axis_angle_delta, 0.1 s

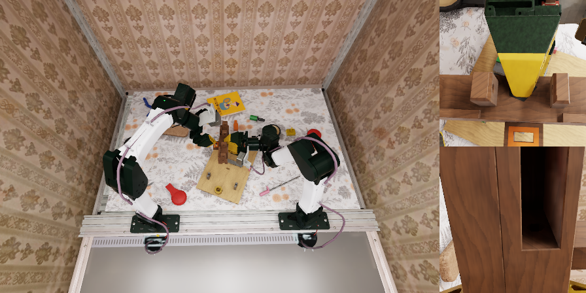R 294 2 157, 7 100 -3, 7 2 100, 40. L 298 55 242, -1 -71 -71, -100 1 0, 80. Camera -169 16 958, 49 2 -87, -1 -100 -3

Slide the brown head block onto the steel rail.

right position: -0.1 0.6 1.1; rotation: 0.22 -0.83 0.50 5.1; gripper: 0.0
left position: 0.0 0.0 0.0; gripper: 8.1
